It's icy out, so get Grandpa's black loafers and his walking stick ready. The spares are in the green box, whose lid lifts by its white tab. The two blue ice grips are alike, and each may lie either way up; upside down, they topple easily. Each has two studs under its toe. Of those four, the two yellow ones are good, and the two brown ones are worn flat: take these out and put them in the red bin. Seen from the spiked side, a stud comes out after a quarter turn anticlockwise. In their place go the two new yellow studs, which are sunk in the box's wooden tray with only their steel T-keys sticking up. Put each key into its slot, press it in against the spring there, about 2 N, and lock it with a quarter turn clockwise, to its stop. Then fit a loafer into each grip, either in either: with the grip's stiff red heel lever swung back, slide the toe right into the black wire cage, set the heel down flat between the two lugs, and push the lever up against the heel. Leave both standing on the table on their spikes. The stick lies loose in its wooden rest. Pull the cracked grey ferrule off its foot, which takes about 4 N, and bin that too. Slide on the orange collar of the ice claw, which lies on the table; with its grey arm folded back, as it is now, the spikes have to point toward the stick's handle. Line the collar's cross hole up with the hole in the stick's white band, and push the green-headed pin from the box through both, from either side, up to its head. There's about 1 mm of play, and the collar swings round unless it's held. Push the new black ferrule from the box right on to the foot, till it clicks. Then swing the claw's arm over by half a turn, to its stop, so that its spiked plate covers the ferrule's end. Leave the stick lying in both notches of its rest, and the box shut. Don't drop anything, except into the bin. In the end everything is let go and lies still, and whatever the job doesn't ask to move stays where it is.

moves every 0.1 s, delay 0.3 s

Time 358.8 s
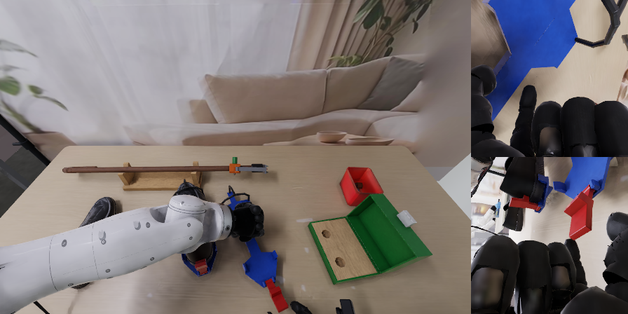C546 R528638265474566571594501534039e624552211 L511641315493599515594502534040e411571259

R509489511497501502500 L485465503501500502500
R510492516495502502500 L482466502500501502500
R513493520495502501500 L480464504500501502500
R509496514 L487478504
R509496514498502500500 L485480504
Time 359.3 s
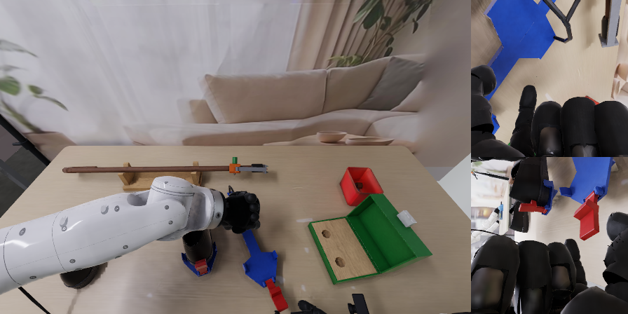C546 R532633266473570566595507532039e625546211 L505628314491599513595504532040e405566259

R510495516495502502500 L477478500500501502500
R513494520495502502500 L472472503500501503500
R514494521495502501500 L470476503500501503508
R513493520495502501500 L466482503500501502508
R513493521495503501500 L463486502500501502500e481487484
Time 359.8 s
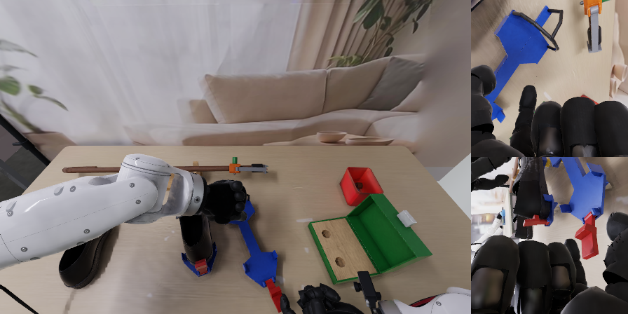C546 R537630274472575560595513528039e626544212 L494615314488599511595509530040e396558256

R513494521495503501500 L462491502500500503508
R512493520495502502500 L462495501500500503508
R512493520495502502500 L462498500499501503500
R508496514497502501500 L476498502
R508496514497502501500 L476498503500500502507
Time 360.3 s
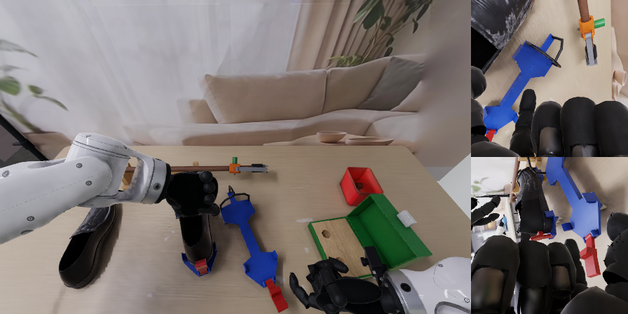C546 R542627282472580554596519523039e625544214 L479609314484598511595512528052e388552251

R509494515495502502500 L469499501500501502507
R512492521495502502500 L459499503499500503500
R507495514497501501500 L474500502
R507495514497502501500 L475499503500499502508
R509494515495502502500 L469499500500501502508e492486489
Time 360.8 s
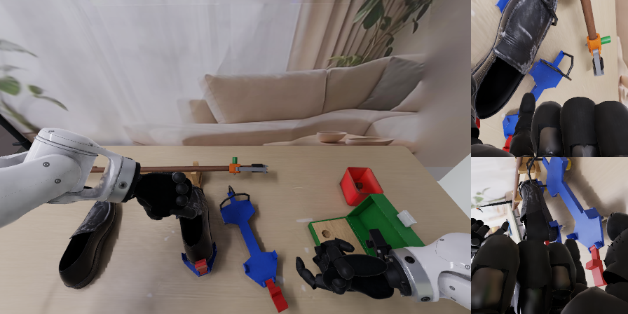C546 R548624290470583547595524518039e625546215 L462609313481598509596517524059e382546244

R512493520495503502500 L459499502499500503500e491484486
R508496514497502501500 L473499502
R507495513497501502500 L474499502500500502507
R509494516495502502500 L469500500500501502507
R512492521495503502500 L459500502499499503500
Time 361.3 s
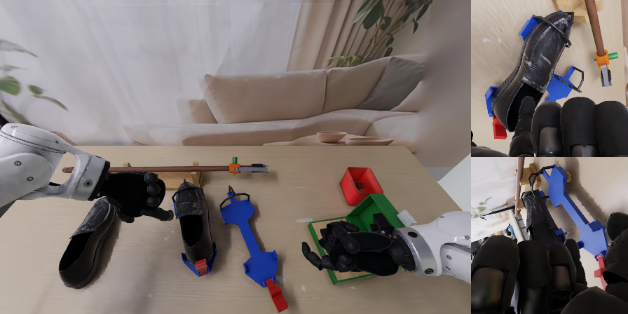C546 R552621296470586542595528513039e624549218 L449609314478597507595520524067e379542238

R507494513497502502500 L475499502
R507495513497502502500 L475499502500500502508
R509494515495502502500 L468500500499501502508
R512492521495502502500 L459500501499500503500
R508494514497502501500 L474499502
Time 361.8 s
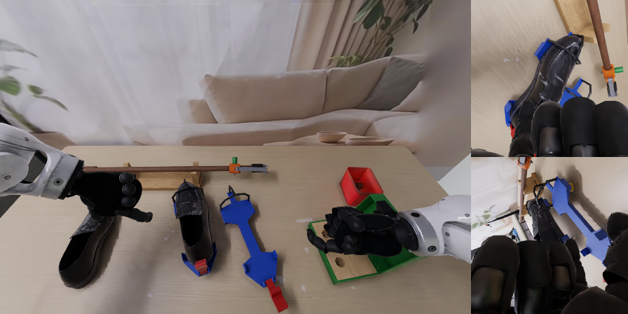C546 R556619302467588535594532508039e623552220 L436609313475597507595523520076e377539234

R508494514497502501500 L476504502500500502506
R509493515495502502500 L470509501499501503506
R511492520495503503500 L462511500499500503500
R507495513497502502500 L465516500499500503500
R503498506 L468522500499500503500
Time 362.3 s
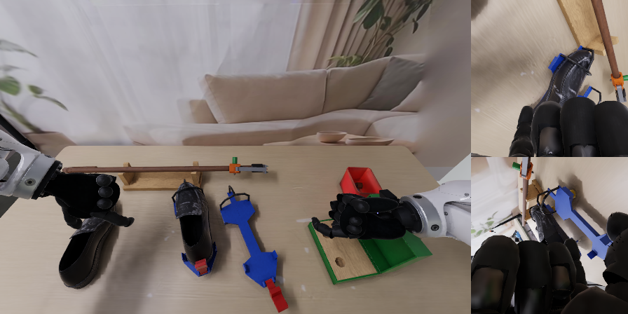C546 R560616309466589529594535503039e621555224 L421611313471596505595527518085e376538232

L473524500498500503500
L482516500
L487513500
L487514500500501501500
L487515499
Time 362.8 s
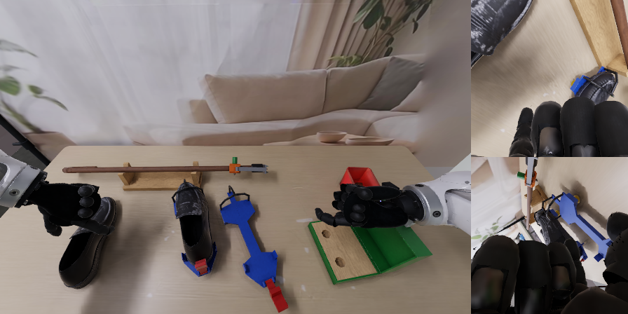C546 R562615312465589527593537500039e620556226 L407620313467594504593532517085e376538232

L490511500499500501500
Re501495503 L492509500
Re501494503 L493507501500500501500
R502501500 L493507500
L494506500500501501500
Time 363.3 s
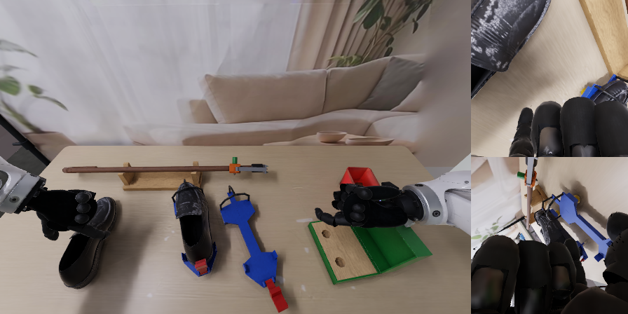C546 R562614313464589527593537500039e620556227 L403625313467594503593532516085e377539234

L494506500
L495506501
L496504500
L498502500
hold
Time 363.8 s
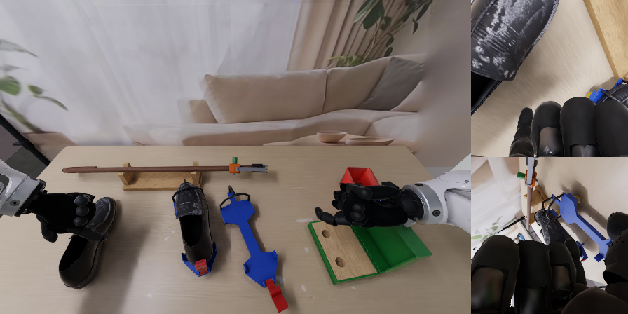C546 R562614313464589527593537500039e620555227 L400628313466594504593533515085e377540235

hold
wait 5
L496510500
L493519500
L493518498
L494514498
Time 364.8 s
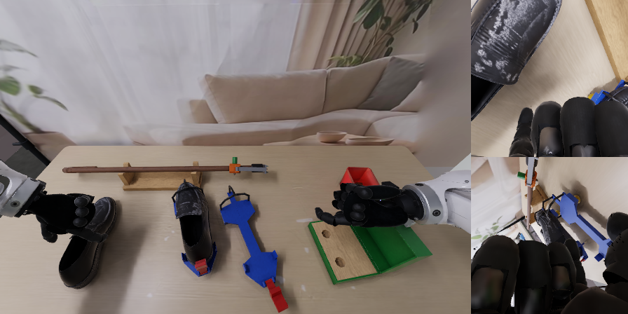C546 R562614313464589527593537500039e620555227 L399630313466594504593533515085e377541235

L495512500
L496512499
L497510499
L497508499
L498505500
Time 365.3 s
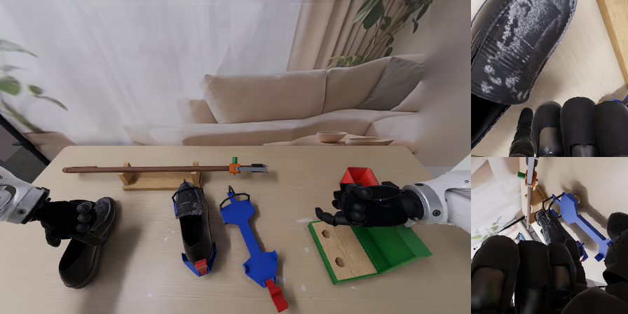C546 R562614313464589527593537500039e620555227 L397637313466594504593534515085e379543237

L498505500
L498506500
L497507499
L498505500
L500502500499500501460
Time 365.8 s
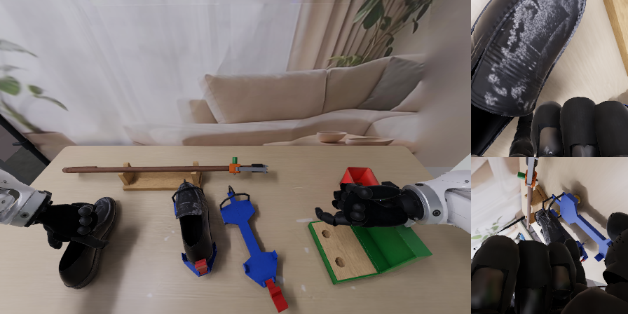C546 R562614313464589527593537500039e620555227 L395641313465594504593534515085e379545238

L501500500499500501460
L501499501500501500460
L501499501501501500460
L501499502501500500460
L501499501501500500460
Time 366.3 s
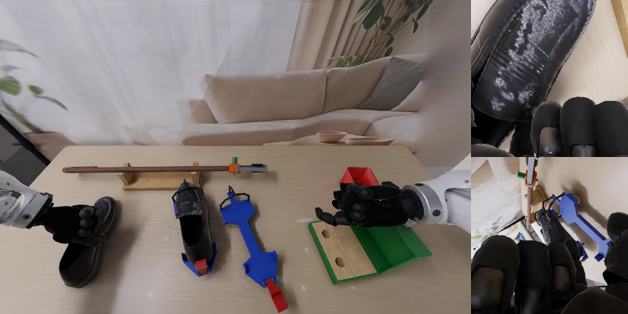C546 R562614313464589527593537500039e620555227 L395642312465593503593535514060e380545239

hold
hold
hold
hold
L500484501
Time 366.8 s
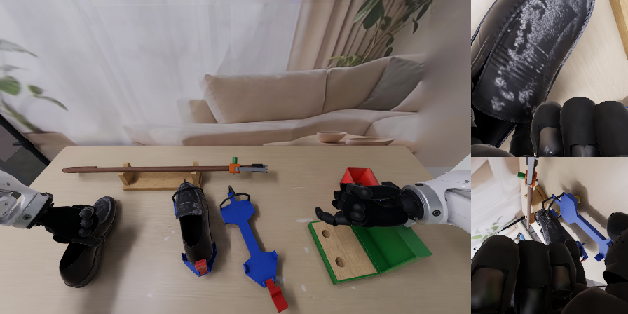C546 R562614313464589527593537500039e620555227 L395642313465593504593535514060e379544238

L500469500
L499460503
L500459503
L506460503502498497490
L511459502505496494490
L519459500506493492490
L523458499505491491490
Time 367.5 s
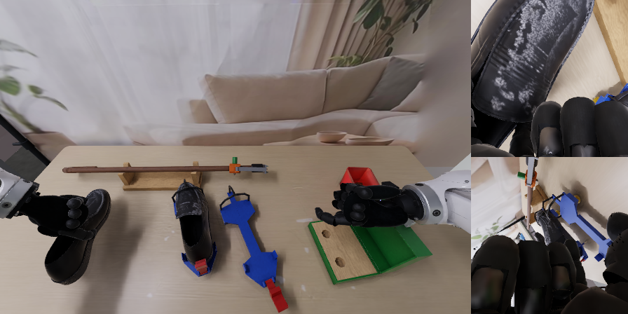C546 R562614313464589527593537500039e620555227 L396625312466594503593533515060e376539233

L529458498505491491490
L530459498506491492490
L531469497505493494490
L532478497504495495490
L530484497503496496490
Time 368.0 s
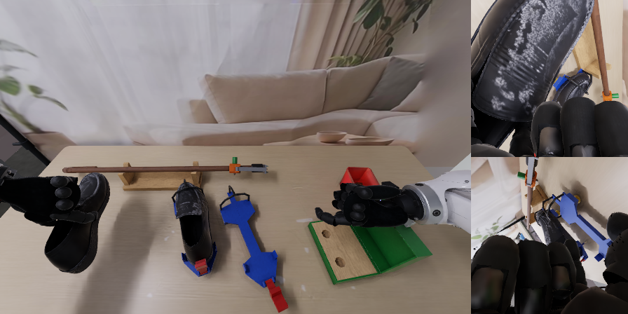C546 R562614313464589527593537500039e620555227 L407607312480598506593517531060e373534223

L531487497502497498490
L533490497500498499490
L537490497500499499490
L523493499
L524496498500500499490
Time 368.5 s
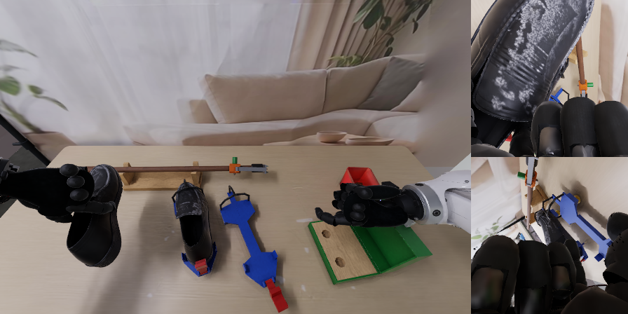C546 R562614313464589527593537500039e620555227 L425598309486599508591509541060e373532218

L529498499
L540498497499500499490
L525498498
L524496499499500500490
L529495500498499501490
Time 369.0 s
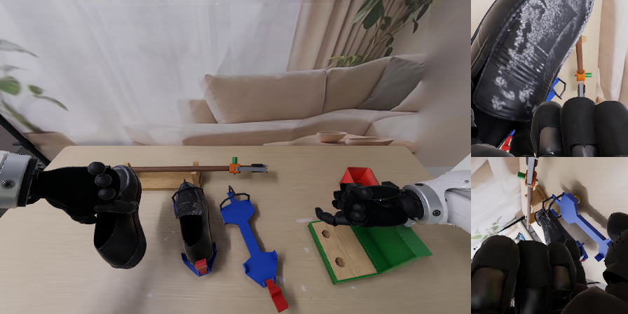C546 R562614313464589527593537500039e620555227 L440597308487599506590509543060e373533221

L540493497497500501490
L524495499
L524495499499501500490e505510515
L529496500498499501490
L540495496497500500490
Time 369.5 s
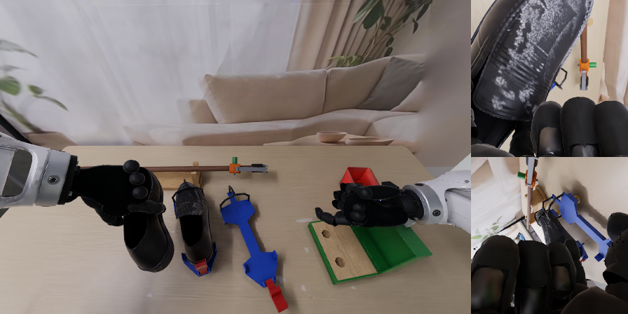C546 R562614313464589527593537500039e620555227 L453596306487599502589511544060e375536230

L525496498
L524495500499500500490
L529495500498498500490
L539494498497500500490
L524496499
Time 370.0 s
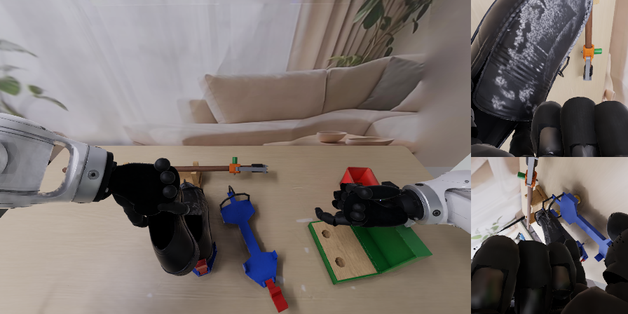C546 R562614313464589527593537500039e620555227 L466595305485599496588515546060e379540239

L524496500499500500490
L529496500497498500490
L539495497497499500490
L523496501
L523499500498501501490
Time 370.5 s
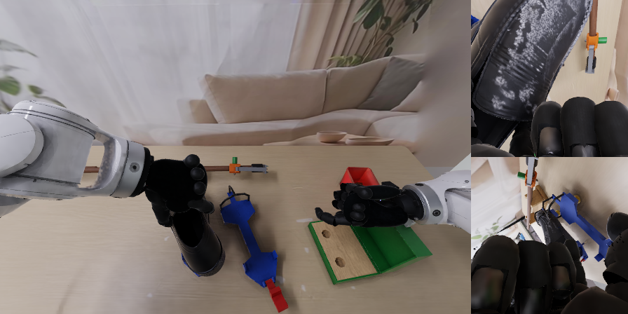C546 R562614313464589527593537500039e620555227 L481593303485598490587518546060e386543251

L529502500496500501490
L538502498495501501490e531512527
L535508499495502502490e533513525
L534513499494503502490
L531516499493503503490
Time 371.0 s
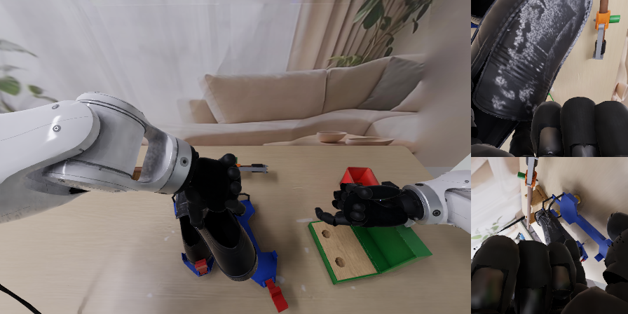C546 R562614313464589527593537500039e620555227 L496594301482597484586523545060e397546262

L528521499495504503490
L526524500496505503490
L525527499495505504490
L516517500497503502490
L510518501499502502490
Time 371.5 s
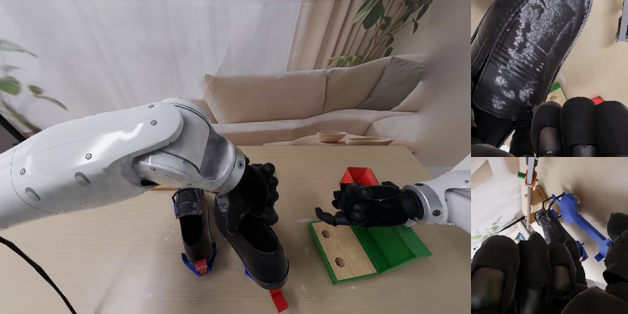C546 R562614313464589527593537500039e620555227 L511603300477594476588531537060e412551272

L508522503501502502490
L509523501500502502490
L506516500
L503513502501501501490
L501512502
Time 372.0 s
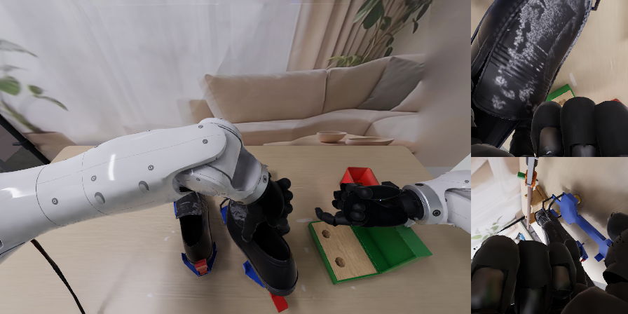C546 R562614313464589527593537500039e620555227 L517612300472593475588535533060e421555274

L500511501502500501490
L500509502
L501507501
L501507501501501500490
L500507502
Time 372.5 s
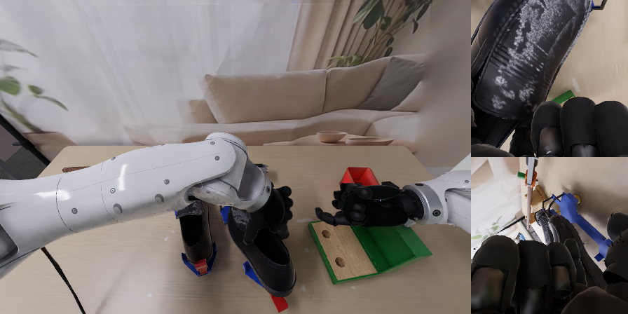C546 R562614313464589527593537500039e620555227 L517618301470593477587536533060e423557274

L500507501501500500490
L500504501e501506497
hold
hold
L501499501
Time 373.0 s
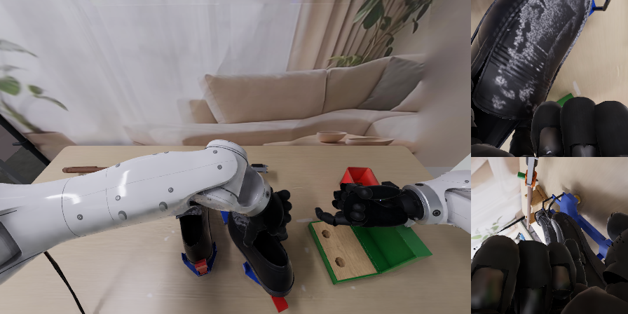C546 R562614313464589527593537500039e620555227 L517622301470593478587536533060e423558274

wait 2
R493505487500498497500 L500502501501502500490
R486510475500495494500 L500504502
R481513466500493493500 L500507502501502501490
R480512466500493493500 L499508502501502501490
R481512466500494493500 L499508501501503501490
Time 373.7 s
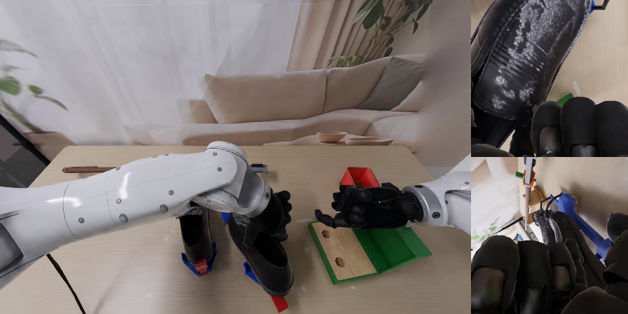C546 R561616310467590527594534501039e621554226 L517622302470593480588535532060e423560273

R480512467500494494500 L499508502
R481512466500493494500 L499506503
R481511466500493493500 L498505504500501500490
R481511466500494493500 L497504504
R480511466500494494500 L497503505
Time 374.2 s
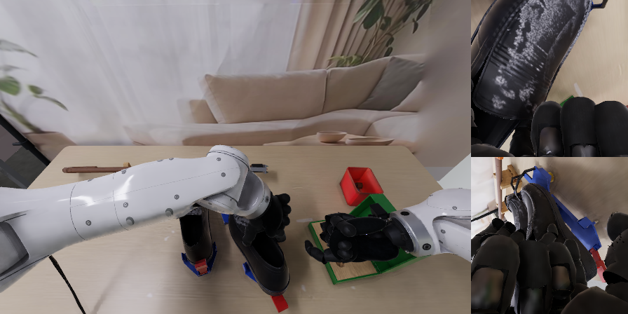C546 R551622293477594525597520512039e624549221 L517626303468593483588536530060e424560273

R481512465500493493500 L497503506
R481512466500493493500 L497502507
R477510470500495495500 L497501506501500501490
R476508475499496496500 L498501506
R478506479499496497500 L498501506
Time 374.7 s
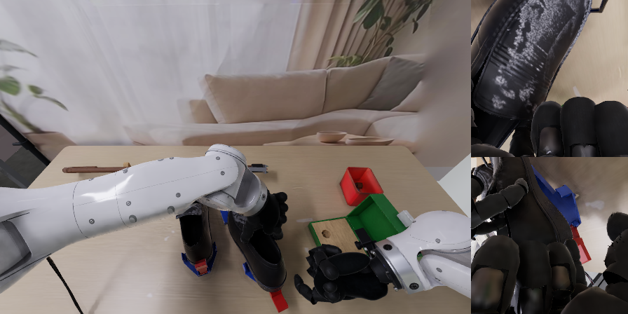C546 R544628280487596524597508522039e624547218 L516627305468593483589536529060e424560273

R484504486500497498500 L498501504
R485503493 L499500503
R485502497
R486500498
R489500499
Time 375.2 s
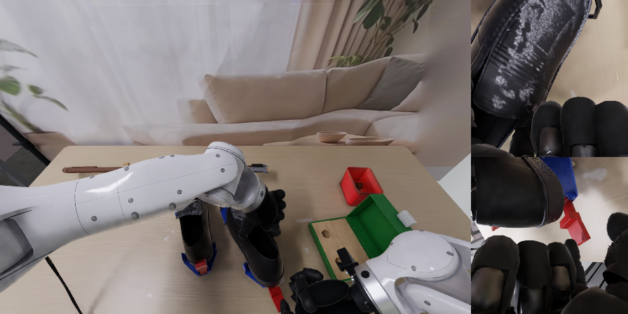C546 R535632271492597524596502527039e624550219 L515627308467593484589536529060e425560273

R490500499
R491500499
R491500499
R491500499
R492500499
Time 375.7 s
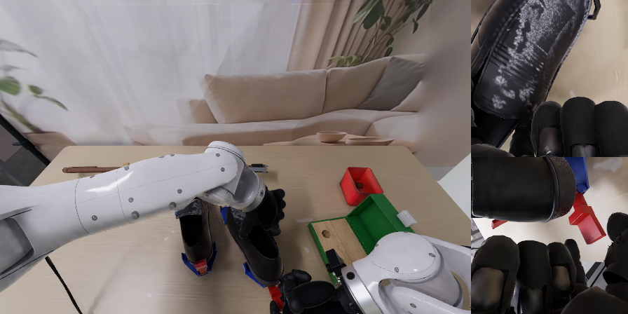C546 R529632270492597523596502527039e622554221 L515627308467593484589536529060e425559274

R496500499
R498500499
hold
hold
R498507500
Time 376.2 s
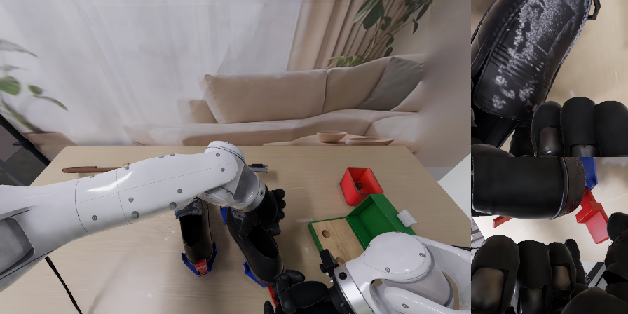C546 R527632270492597523596502527039e621556222 L515627308467593484588536529060e425559274

R497512501
R498514502
R499511501
R499509501
R499507500
R499507500
R499508500
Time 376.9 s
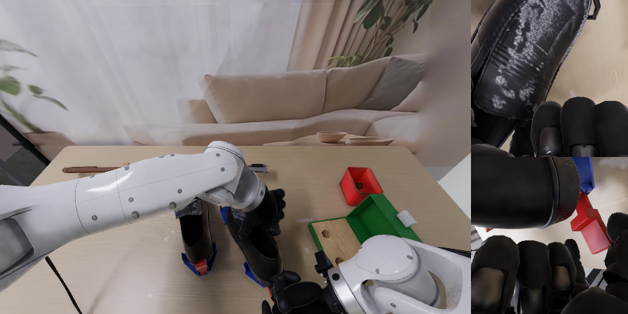C546 R526638271492597524596501527039e620559223 L515627308467593484588536529060e425559274

R499508501
R499506500
R500503500500499500460
R500501500500499500460
R499500500500500501481
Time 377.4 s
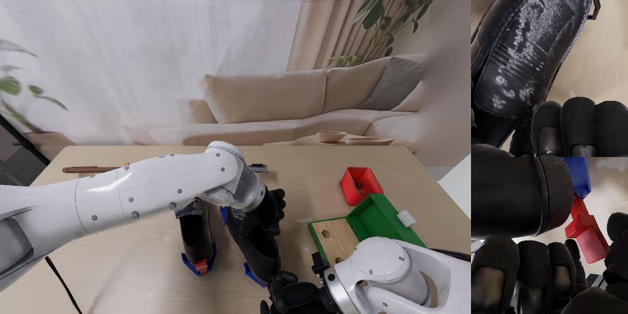C546 R525641272492597524596502527039e619561223 L515627308467593484588536529060e425559274

R499500500500500501481
R500500500500500500481
hold
hold
hold
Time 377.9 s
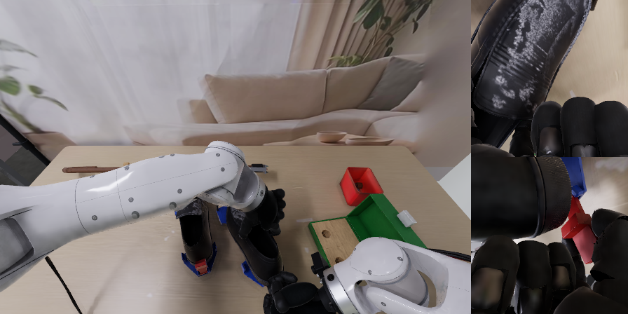C546 R525641272491597524596502528022e619561223 L515627308467593484588536529060e425559274

hold
L498501504
L497502508
L495502511502500501490
L496502511
L496502510
L496501509
L497500507
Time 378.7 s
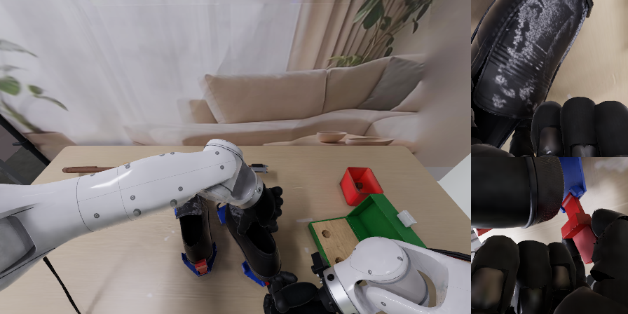C546 R526641272492597524596501528022e619561223 L514628311467593485589536529060e425559274

L496501508
R499500498 L494501510
R499500498 L494501510e499493503
R499500497 L493501511e499492503
R499501497 L492501513
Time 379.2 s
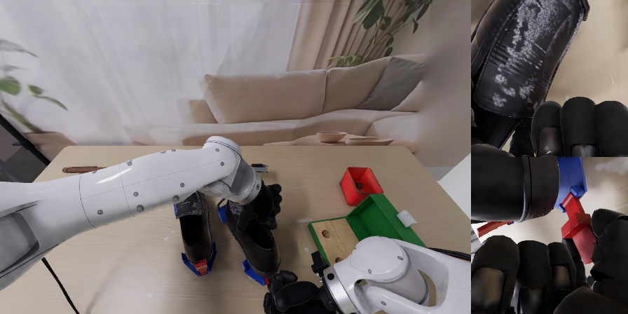C546 R526641273492597524596501528022e619561223 L514628313467593485589536528060e426558274

R499501496 L492501512502498501490
R500501495 L493501510502498501490
R500501495 L493501509502498502490
R500501494 L493501509502497502490
R500502494 L493501509502497502490
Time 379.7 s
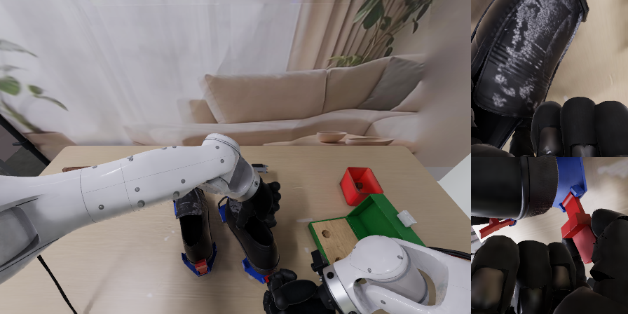C546 R526641273492596525596501527022e619561223 L514628314468593485590535527060e426557275

R500502495 L494501507
R500501495 L495501505
R500501496 L495501505
R500501496 L496501504
R500501496 L494503506503499502490
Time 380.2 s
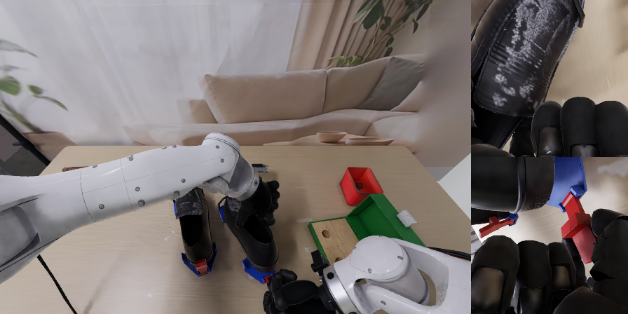C546 R526641273492596525596501528022e619561223 L513628315467593485589536529060e426557275

R500501496 L492505508506499503490
R500502495 L492505508506499503490
R500502495 L492507506506498503490
R500502495 L492509504508498504490
R500502495 L492509503507498505490
R500502495 L492510502506498504490
R500501495 L500500500500500500490
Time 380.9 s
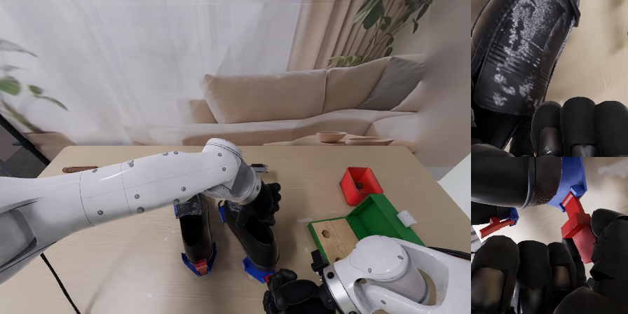C546 R526641273492596525596501528022e619561223 L514629316465594494589535531060e426557275

R499501494 L500500500500500500490
R499501495
R499501496 L499501501
R499500496 L499501501
R499500496 L499501502
